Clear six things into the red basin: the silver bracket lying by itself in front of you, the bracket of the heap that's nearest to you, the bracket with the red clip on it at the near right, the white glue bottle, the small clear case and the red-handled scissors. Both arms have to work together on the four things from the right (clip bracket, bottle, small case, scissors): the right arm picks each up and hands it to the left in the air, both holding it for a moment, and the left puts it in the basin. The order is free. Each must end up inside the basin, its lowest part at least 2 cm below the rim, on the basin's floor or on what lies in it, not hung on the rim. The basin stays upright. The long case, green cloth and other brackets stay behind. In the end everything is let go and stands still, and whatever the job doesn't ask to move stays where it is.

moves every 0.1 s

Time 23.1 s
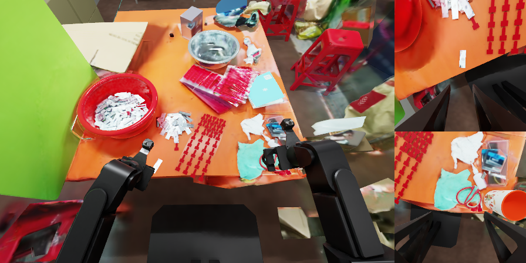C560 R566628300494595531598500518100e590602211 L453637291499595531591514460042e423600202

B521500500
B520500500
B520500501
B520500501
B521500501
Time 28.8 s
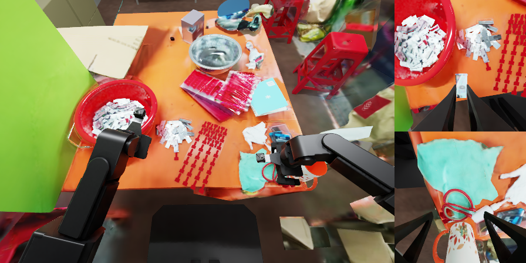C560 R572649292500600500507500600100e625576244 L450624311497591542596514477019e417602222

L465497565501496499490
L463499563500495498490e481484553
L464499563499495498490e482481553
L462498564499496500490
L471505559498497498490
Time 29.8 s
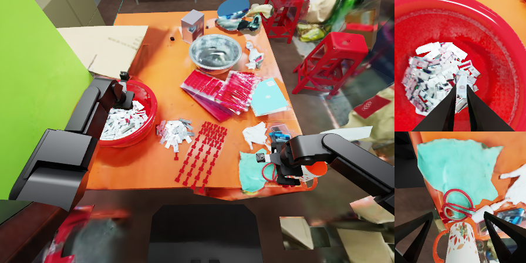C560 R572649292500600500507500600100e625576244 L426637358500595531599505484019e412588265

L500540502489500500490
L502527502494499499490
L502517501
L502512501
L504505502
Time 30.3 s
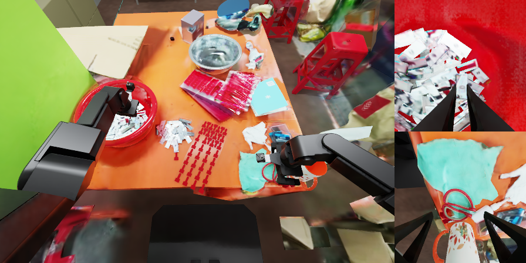C560 R572649292500600500507500600100e625576244 L425651357500598521599503484019e415586271

L505499504
L505499502500501500524
L505499502500501500524
L505499502500501500521
L505497503
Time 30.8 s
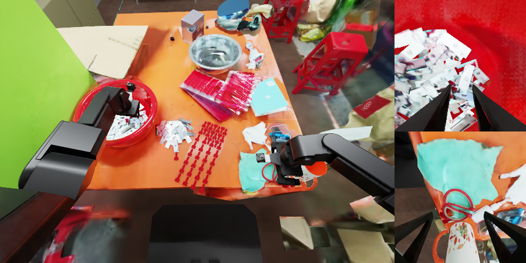C560 R572649292500600500507500600100e625576244 L425652357500598520599503484041e415586272

L504497503
L502496503
L501497502
L501491501
L501485499
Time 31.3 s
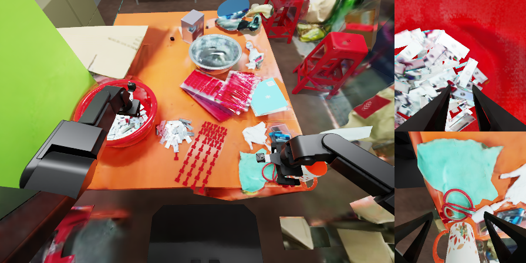C560 R572649292500600500507500600100e625576244 L426651357500598519599503483041e415586271

L501468498503500500500
L500456496505500500500
L501449491512499499500
L502447487517499500500
L518458475515498499500
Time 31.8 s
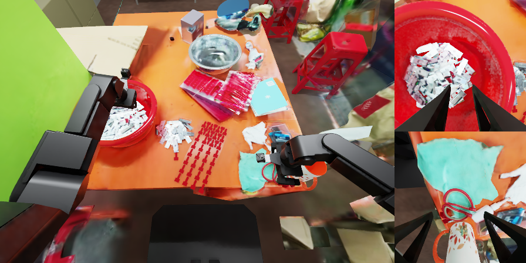C560 R572649292500600500507500600100e625576244 L429632356500595531599505484041e412589264

L531469469511496498500
L545484461506495497500e511520468
L557494456503494495500e520522471
L560500452500496496500
L562503451499495494500
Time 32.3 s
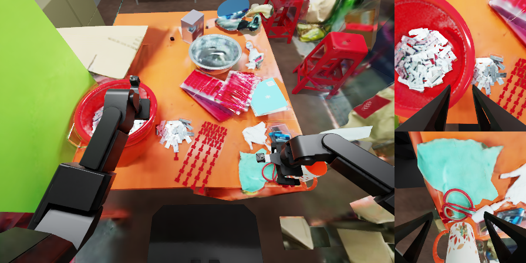C560 R572649292500600500507500600100e625576244 L449625337497592538600503500041e419599250

L560504453499494494500
L558506453498494494500
L549515459492496495500e506502498
L540523466487497496500e459469550
L512531484482502505500e451456571
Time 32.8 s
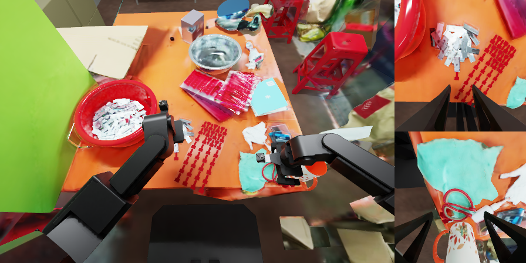C560 R572649292500600500507500600100e625576244 L476633316505597523599493511041e425601251

L496536500480503507500
L497538500482500504500
L501538492484499502500e507494516
L500530493491499501500e502493513
L494520503498500503500
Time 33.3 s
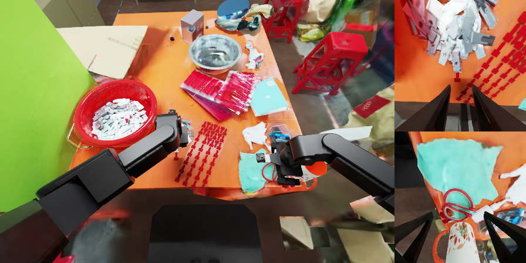C560 R572649292500600500507500600100e625576244 L478647315501600501600499509041e422593266

L494510501
L494506498
L497502498
L497502498
L497502498
L497502498
L497502498
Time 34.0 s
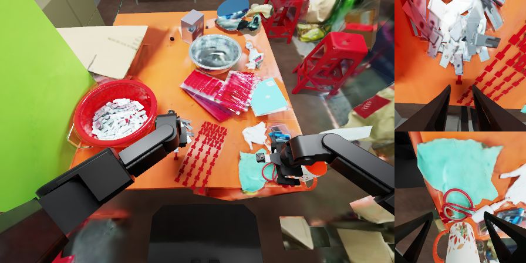C560 R572649292500600500507500600100e625576244 L476649316500600500599500510041e422593267

L497501499
L498500499
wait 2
R500505499500501500500 L498506501500499501500
R500510499500502500500 L497513502500498501500
R499518497 L497522500
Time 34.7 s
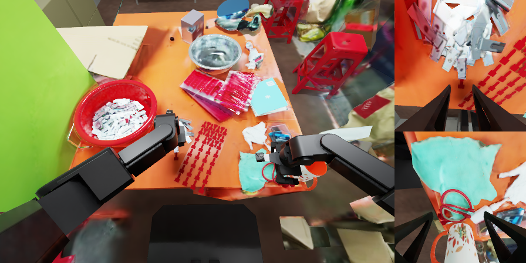C560 R572651294500600502508498600100e624577244 L474652317499600502599501512041e423593267

R499524495 L501528496e506502501
R500522493 L503525494e505500503
R501518491 L498518498
R501514492 L500512501
R500513491 L504510499
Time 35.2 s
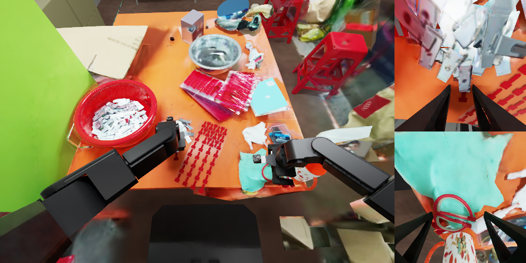C560 R572658295500600502508498600100e622580245 L474661317499600501599501513041e424594266

R499509491 L505506499
R500506491 L504504498
R500504492 L503504498
R500504492 L503504497
R500504492 L503504498499500500460
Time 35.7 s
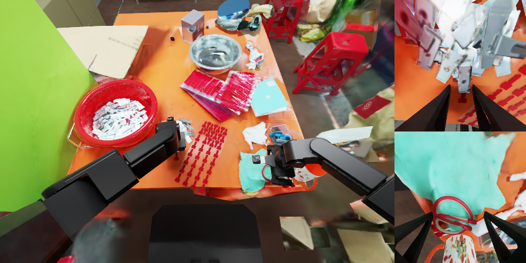C560 R572659294500600502509498600100e621580245 L474661317499600501599501513041e424594266

R500504492 L503504498499500500460
R500500500500500500500 L500500500500500500500 B500500500
R500500500 L500500500500500500509
L500500499500500500509
L500500499500500500508
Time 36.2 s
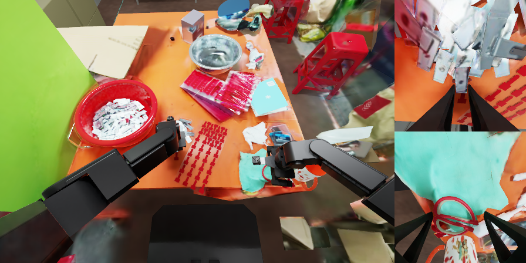C560 R572659294500600501509499600100e621580244 L474661317500600501599500513026e425594266

hold
hold
hold
L501502499
L501503499
L500503498
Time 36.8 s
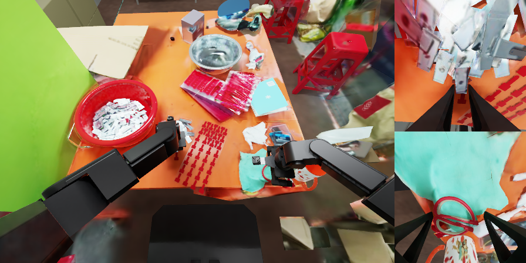C560 R572659294500600501509499600100e621580244 L474661318500600502599500513026e425594266

L500503498
L500503498499500500483
L500503498499500501483
L502503498500501500489
L502502499500501500491
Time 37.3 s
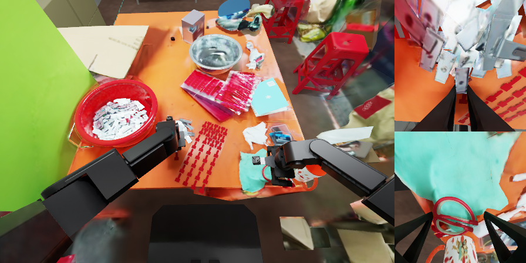C560 R572659294500600501509499600100e621580244 L474661318500600501599500514019e424594266

L502502499500501500491
L502502499500501500491
L502502499
L502502499
L502502498
L502502499
L502502499
L502502499
L502502499
L502502499
R500500497 L502495499
R500501494 L502489499
R500501494 L502471500507500501490
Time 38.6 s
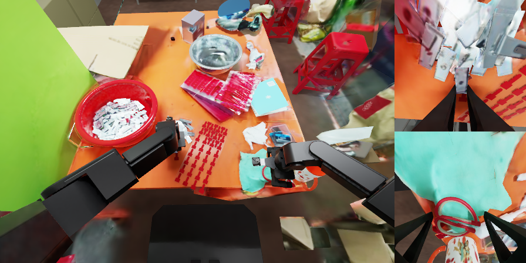C560 R572660292500600501509499600100e621580244 L473660317499600501599501515019e423594266

R500498497 L502457504514501502490
R501497501500500500460 L503441503520502501490e478485506
R501497500500500500460 L503433502524501502490e478482511
R501498501500500500460 L498432509524504502490
R501498501500500500460 L495438515520504500490
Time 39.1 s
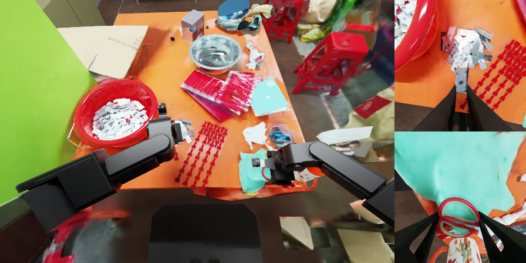C560 R572660292500600501509499600075e621581243 L471634319493594533598501518019e414588268

R501498501500500500460 L474458524514503500490
R501498501500500500460 L460473532508503499490
R500498501 L444482540505499499490
R500498501 L440491541501499499490
R500498502 L437497542
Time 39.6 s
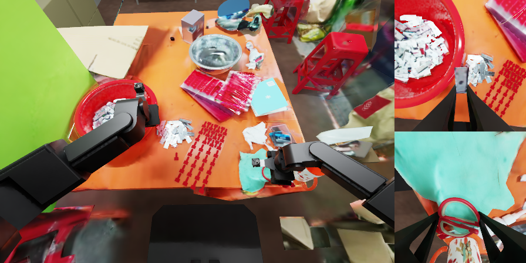C560 R572660292500600501509499600075e621581243 L453626334499591541599496511019e401579265

R500498501 L434498544500498501490
L436498545499498500490
L436499545499497501490
L448515535495497502490
L460530526492497502490
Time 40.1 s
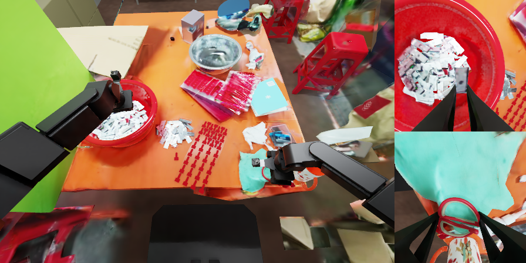C560 R572660292499600501509499600075e621581243 L428631351501593536599496509019e395572267

L475543516489497501490e519504520
L490549510487498500490
L499540506490498500490
L495524507494498502490
L496513506
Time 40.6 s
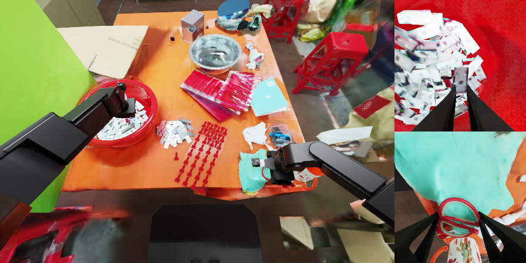C560 R572660292499600501509499600075e621581243 L423649354500598521599497512019e403575274

L496510504
L502505503
L504500503
L503497504500501500530
L503497504500501500530
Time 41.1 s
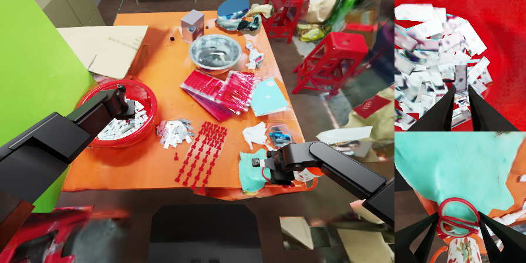C560 R572660292499600501509499600075e621581243 L422652354499598520599498513035e405575275

L503497504501500500523
L503496505
L502496504
L502497503
L502498502
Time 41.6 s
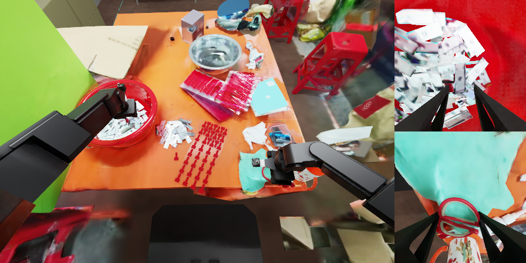C560 R572660292500600501509499600075e622580243 L422651355499598521599498512048e404574276

R500493501 L502493499
R499487502 L501487499
R495470506 L501471498502501500500
R491456510502500502490 L499458496504501501500
R478454522503498506490 L500448493510501500500
